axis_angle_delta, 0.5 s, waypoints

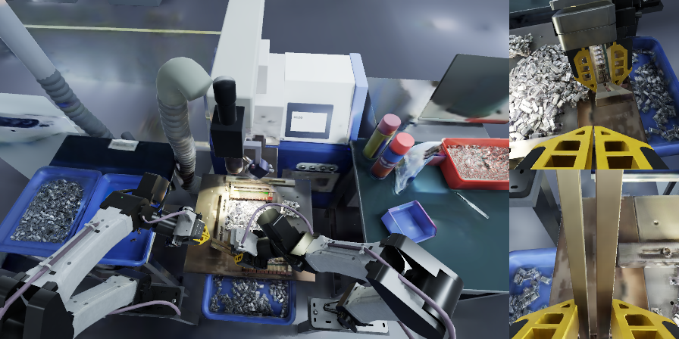R 131 28 100, -2 78 -63, 100 1 -1, 19. L 148 115 178, -5 -82 -57, -99 12 -9, 0. Camera -85 -30 872, 55 3 -84, 7 -100 1

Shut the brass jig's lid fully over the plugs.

right position: -0.1 -0.2 -0.2; rotation: -0.95 0.27 -0.15 0.6; gripper: 3.6
left position: -1.4 -0.8 -0.3; rotation: -0.16 0.92 0.35 6.2
